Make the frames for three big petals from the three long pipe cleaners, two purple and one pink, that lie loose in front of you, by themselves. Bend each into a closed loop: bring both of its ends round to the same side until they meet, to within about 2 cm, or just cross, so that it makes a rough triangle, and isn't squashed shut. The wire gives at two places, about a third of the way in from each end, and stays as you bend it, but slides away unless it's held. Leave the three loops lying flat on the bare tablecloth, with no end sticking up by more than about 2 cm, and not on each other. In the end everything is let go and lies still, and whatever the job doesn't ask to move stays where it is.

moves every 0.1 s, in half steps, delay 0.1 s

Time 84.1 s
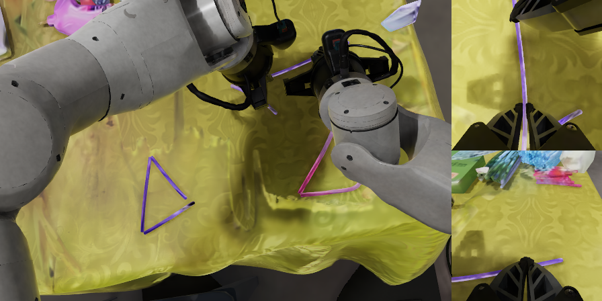C574 R514704340485568572598500521000e588654250 L492707330525597508528500404003e440597273

R501514518
R502520516
R501514512
R503504503
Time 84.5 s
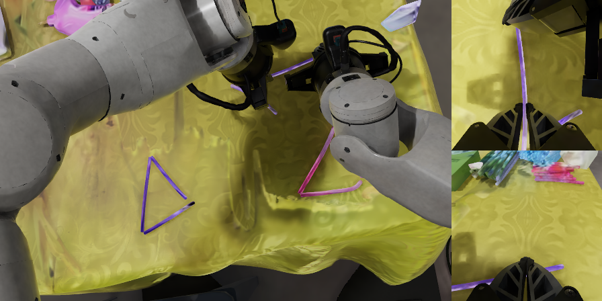C574 R514707342484567573598500520000e587654250 L492707330525597508528500404003e440597273

R504502495
R511502485
R517502477
R518502475
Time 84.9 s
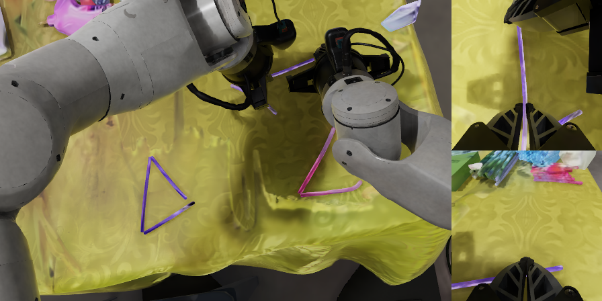C574 R515707340484567573598501521000e589654249 L492707330525596508528500404003e440597273

R514502473
R508504471499498497500
R506504467
R506504472
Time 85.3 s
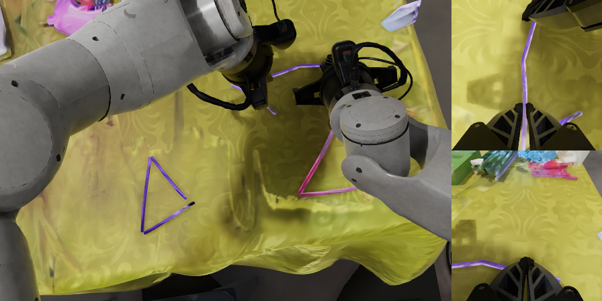C574 R517707335484567573598500521000e592653247 L492707330525596508528500404003e440597273

R500504471498496499500
R494504469
R490504467500496500500
R491506472
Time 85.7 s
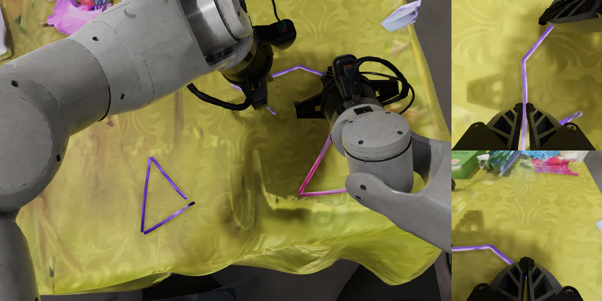C574 R516707330483566573597500523000e594653244 L492707330525596508528500404003e440597273

R490506474
R487506470
R481506468498496499500
R482504472
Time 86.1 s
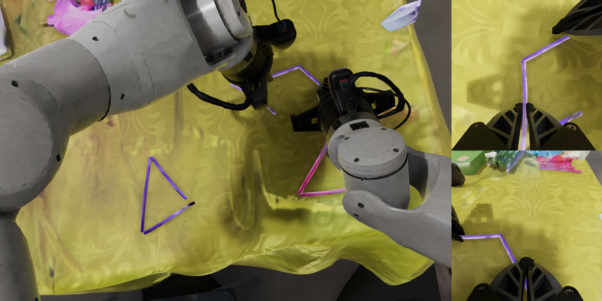C574 R514707326482566573597500524000e594653243 L492707330525596508528500404003e440597273

R480504476
R477502477
R474502475
R477502479
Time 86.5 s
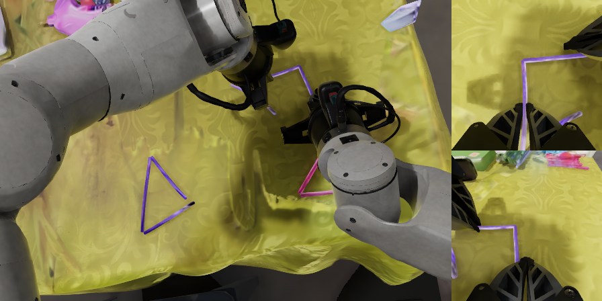C574 R511707322482566573597500524000e592655242 L492707330525596508528500404003e440597273

R475502482
R472502485
R471502487
R476502489
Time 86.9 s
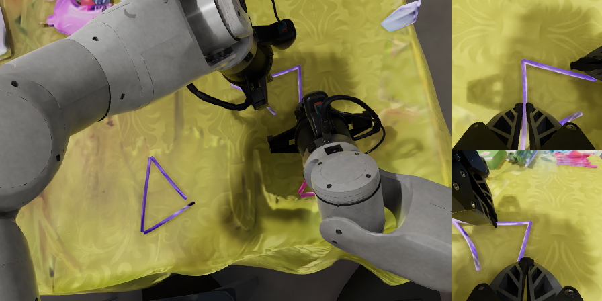C574 R506707319482567572597500524000e589657242 L492707330525596508528500404003e440597273

R475502498
R472502503
R474502504
R477502503
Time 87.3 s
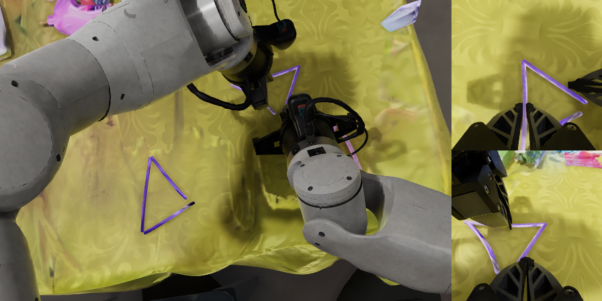C574 R501707319482567572597500525000e585659243 L492707330525596508528500404003e440597273

R486502502
R503498499
R513494495
R512494497
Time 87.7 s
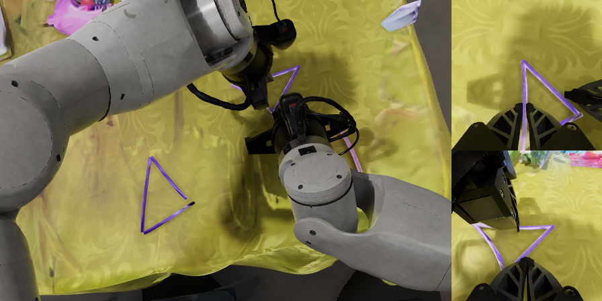C574 R500707319481567572597500525000e583660244 L492707330525596508528500404003e440597273

R506488501
R504482500
R504480500
R502484501
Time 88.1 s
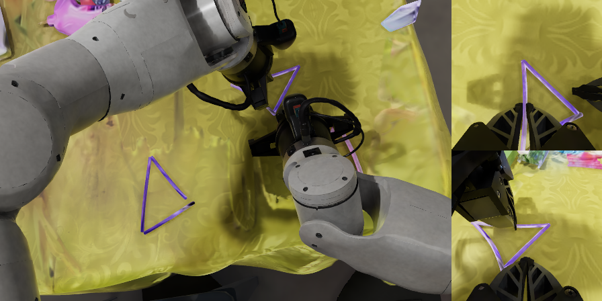C574 R501705318481567572597500525000e585659243 L492707330525596508528500404003e440597273

R502484501
R502484501
R504486502
R504488502
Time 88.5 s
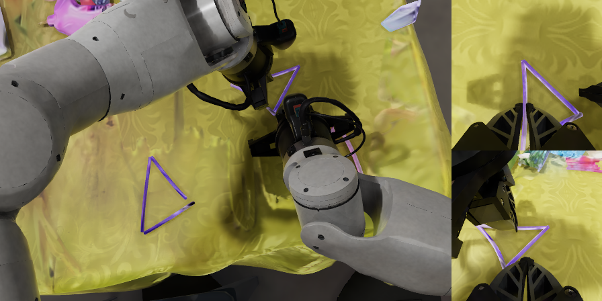C574 R501703317481567572597500525000e585659243 L492707330525596508528500404003e440597273

R504488502
R504488502
R504490502
R504490502
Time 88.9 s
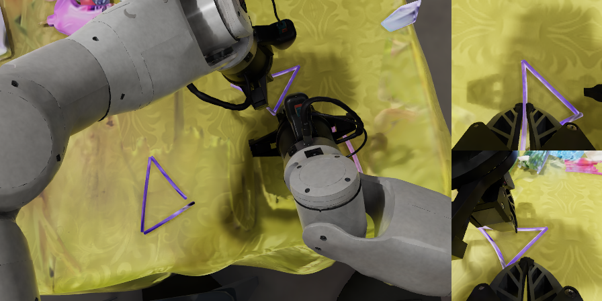C574 R501702317481567572597500525000e585659243 L492707330525596508528500404003e440597273

R504490502
R503490503
R503490503
R503490503
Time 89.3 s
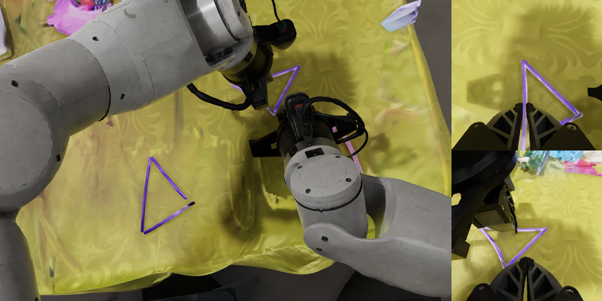C574 R501701317481567572597500525000e586659243 L492707330525596508528500404003e440597273

R504490502
R504490502
R502490501
R501490503
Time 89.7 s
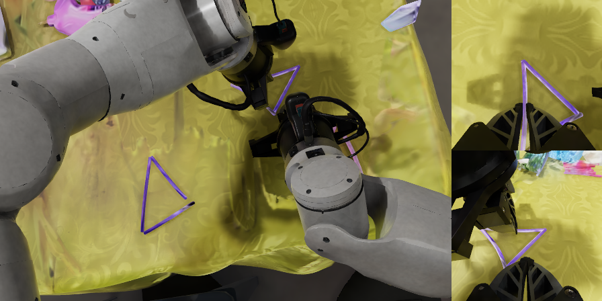C574 R501700316481567572597500525000e586659243 L492707330525596508528500404003e440597273

R501490503
R503492503
R503494503
R503494503
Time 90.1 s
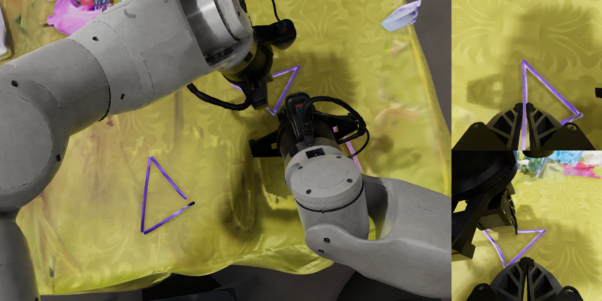C574 R501699316481567572597500525000e586659243 L492707330525596508528500404003e440597273

R501494503
R501496503
R501498503
R501498503
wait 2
L500500500500500500526
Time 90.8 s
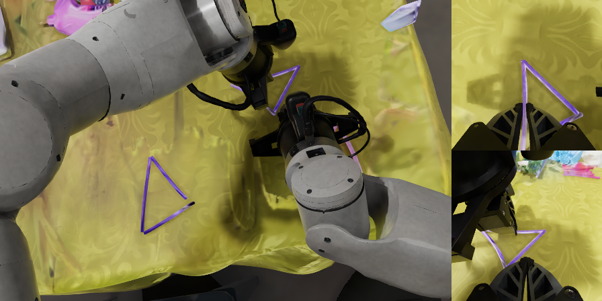C574 R501699316481567572597500525000e586659243 L492707330525596508528500404003e440597273

L500500500500500500526
L500500500498500499517
L501500498
hold
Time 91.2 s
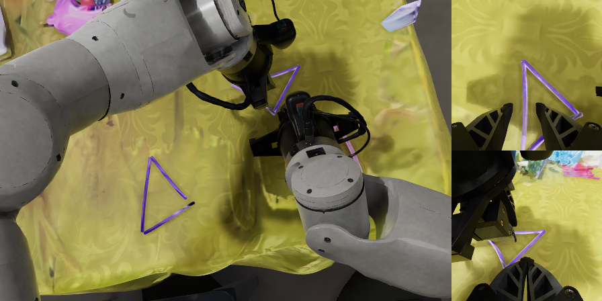C574 R501699316482567572597500525000e589657243 L492707330525596507528500404028e440596273

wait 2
R529468493500486500533 L500464500
R558436486500472500533 L500430500
R581426485500466500540 L485404504502500501530
R582434482500462500538 L473402501500500500530
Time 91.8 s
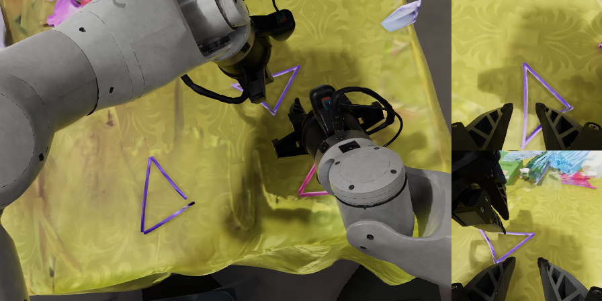C574 R511689314469567567591501541040e601646242 L491696330524597507528500404041e438589272

R564458489501474498540 L475430502501500498540
R538478493501488498526 L483462499501500498527
R522488490499490502510 L488478493498500499514
R524488491499490502500 L486476498
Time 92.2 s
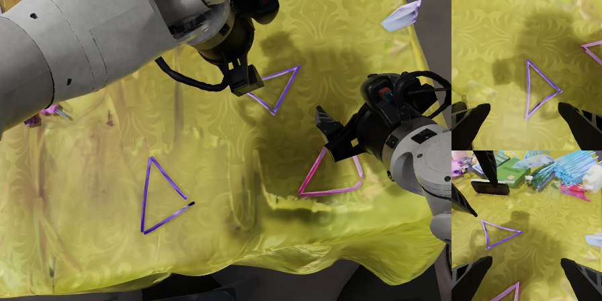C574 R521683313460567563584500554082e615627238 L486686330525597507528500404082e433581269

R525488493498490499500 L483476499e478490490
R523488493498490499500 L481476498e476490489
R524488495500492500500 L487474499
R523490493500492500500 L490476498
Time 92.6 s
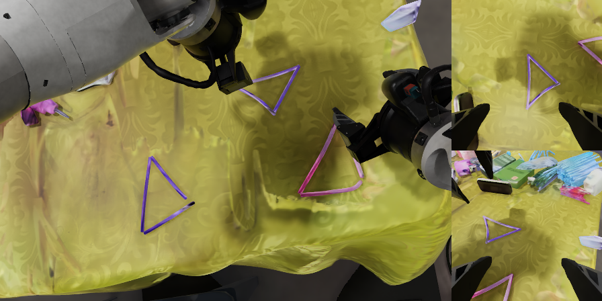C574 R526680312456567560581499559082e620616236 L483681329525597507528500404082e430579267

R518492493499492502500 L487480499
R516492494498494499500 L486486498
R518494495498494499500 L485488500
R513494495499494502500 L487488499
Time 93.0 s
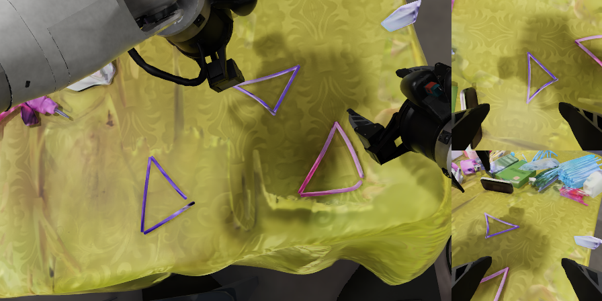C574 R530678311453567557577500564082e621607235 L480678329525597507528500404082e428577266

R515494496500494500500 L489488500
R513496495 L489490500
R512496497498496499500 L489492500
R510496498 L491492500
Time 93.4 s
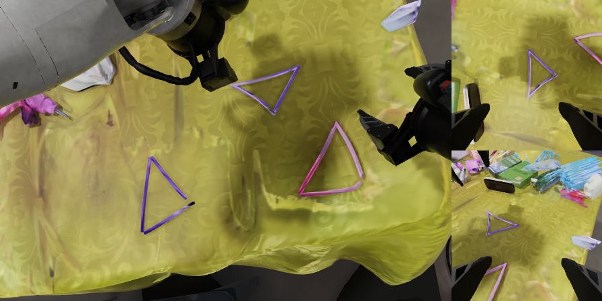C574 R532677310451567555575500566082e622601233 L478677328525597507528500404082e427576265

R511496500500496500500 L491492500
R507496499 L494492499
R508498497 L494492499
R506498496499498502500 L494494499
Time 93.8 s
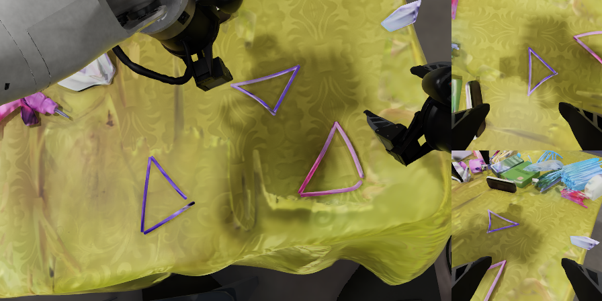C574 R534675311450567555574499568082e622597233 L477676328525597507528500404082e426575264

R504498495 L493494501
R507500499498498499500 L496494500
R505500498 L496494500
R505500498500498500500 L496496500
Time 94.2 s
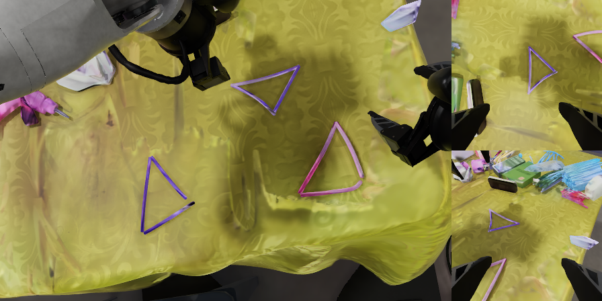C574 R535675310449567554572500569082e622595232 L476675328525597507528500404082e426574264

R503498497 L496496500
R505500498 L496494500
R503500497497498501500 L493494501
R503500497 L495494502
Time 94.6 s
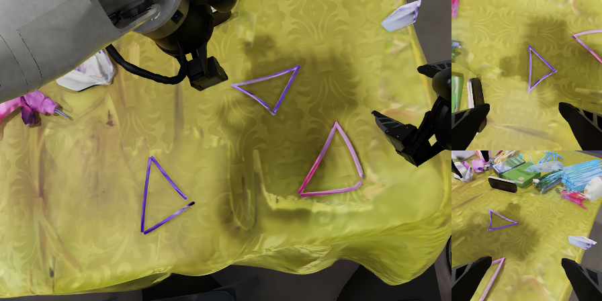C574 R536674310448567553571500570082e622593232 L476674328525597507528500404082e425574263

R507498499500498500500 L496494500
R505498498 L496494500
R505500498 L494496499
R503500499500498500500 L496496500
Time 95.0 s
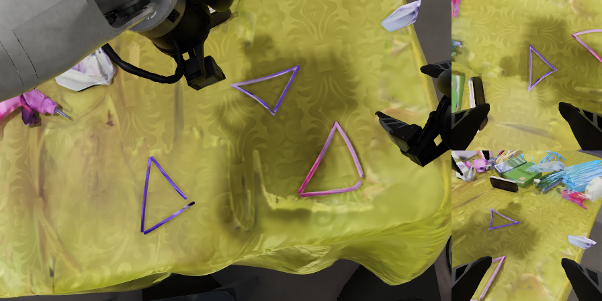C574 R537674310448567553571499571082e622591231 L475674328525597507528500404082e425574263

L497496501
hold
hold
hold
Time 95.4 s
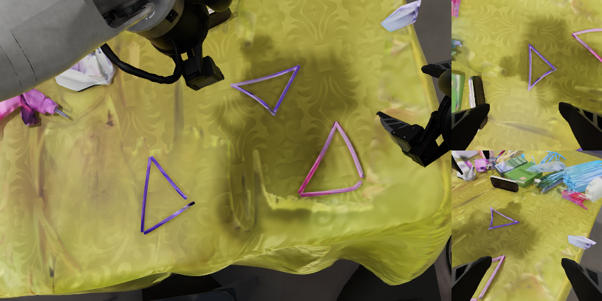C574 R537674310447567552570499571082e622591231 L475673328525597507528500404082e425574263

hold
hold
hold
hold
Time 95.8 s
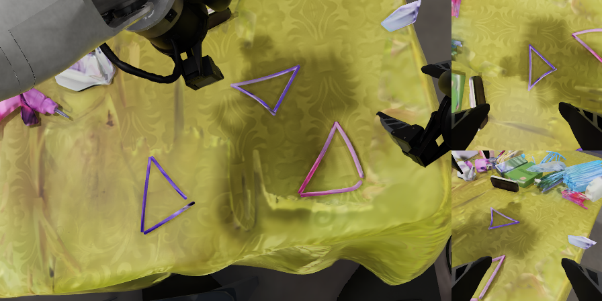C574 R537674309447567552570500571082e622591231 L475673328525597507528500404082e424573263

hold
hold
hold
hold
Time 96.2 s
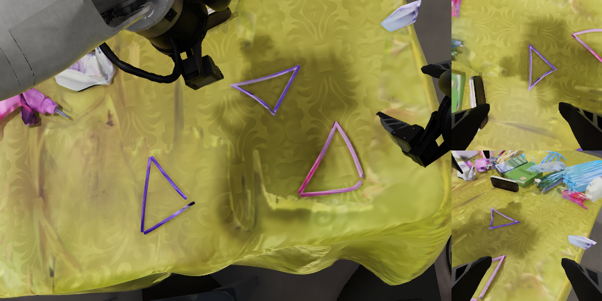C574 R537674309447567552570500571082e622591231 L474673328525597507528500404082e424573263

hold
hold
hold
hold
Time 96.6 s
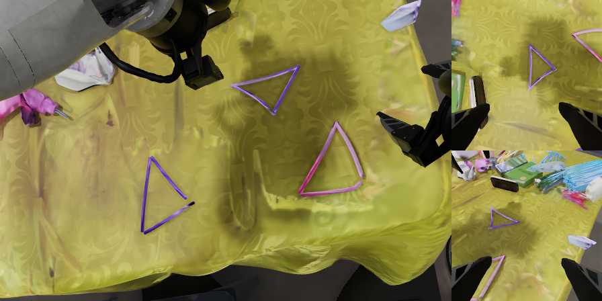C574 R537674309447567552570500571082e622591231 L474673328525597507528500404082e424573263

done
